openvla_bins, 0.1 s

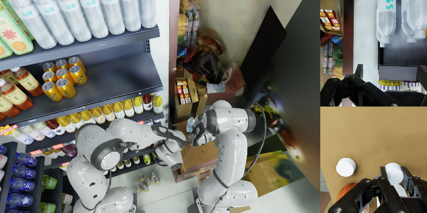R 278 238 1419, 1 48 88, -98 18 -9, 30. L 25 123 1198, -18 -56 81, -98 18 -10, 88. Camera 740, -3 -55 -84

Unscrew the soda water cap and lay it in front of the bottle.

128 129 130 128 128 128 0 127 122 121 128 125 124 254
